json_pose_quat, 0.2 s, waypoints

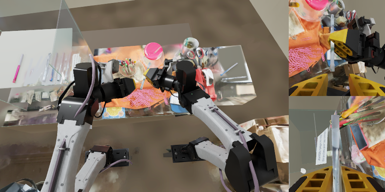R 322 -4 230, 53 80 -29, -13 -26 -96, 8. L 253 63 286, 48 -70 -53, -24 -69 69, 25. Camera -9 23 798, 38 -2 -93, -7 -100 -1
{"right": {"position": [0.322, -0.004, 0.230], "rotation": [0.567, -0.773, 0.217, -0.183], "gripper": 0.008}, "left": {"position": [0.253, 0.063, 0.286], "rotation": [0.396, 0.875, -0.012, 0.277], "gripper": 0.025}}

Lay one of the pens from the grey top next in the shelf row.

{"right": {"position": [0.318, -0.002, 0.241], "rotation": [0.575, -0.766, 0.214, -0.192], "gripper": 0.000}, "left": {"position": [0.254, 0.061, 0.273], "rotation": [0.404, 0.877, -0.006, 0.260], "gripper": 0.026}}
